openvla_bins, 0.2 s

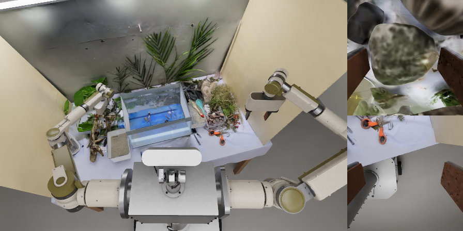R 412 7 1040, 2 54 84, 100 2 -4, 84. L -483 -30 1472, -18 45 87, -31 82 -49, 74. Camera 1255, -2 -52 -85

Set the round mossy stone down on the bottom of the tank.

128 128 128 128 128 128 255 127 131 132 128 128 128 225
